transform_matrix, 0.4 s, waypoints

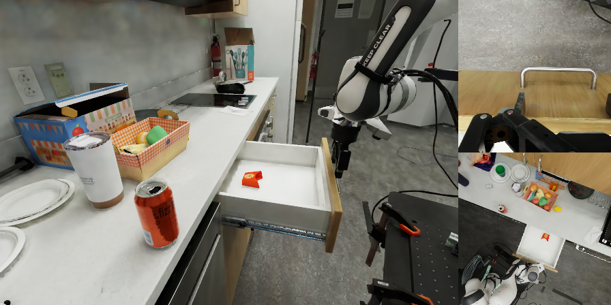R 358 -213 139, 2 0 -100, -30 96 -1, 88. Camera 294 497 543, 50 -73 -46, -84 -55 -4
matrix: -0.955 -0.296 0.018 0.358 -0.296 0.955 -0.004 -0.213 -0.016 -0.009 -1.000 0.139; gripper: 0.088

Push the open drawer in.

matrix: -0.956 -0.292 -0.001 0.449 -0.292 0.956 0.002 -0.188 0.000 0.002 -1.000 0.129
